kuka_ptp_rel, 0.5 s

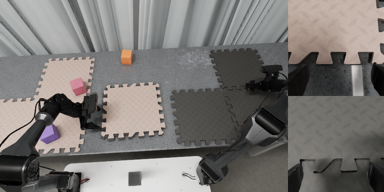R joints -56 116 -96 36 55 -65, 377 -637 49, 60 -2 -80, -2 -100 1, 87. L joints -7 83 -54 -34 67 95, 252 175 53, 0 -51 -86, -100 -1 0, 87. Camera -104 -34 795, 52 -2 -85, -7 -100 -2

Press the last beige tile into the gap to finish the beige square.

R: GRIP(87.7)
L: PTP_REL {A1 -2.94, A2 1.67, A3 2.21, A4 -1.29, A5 -4.31, A6 0.53}
L: GRIP(86.6)
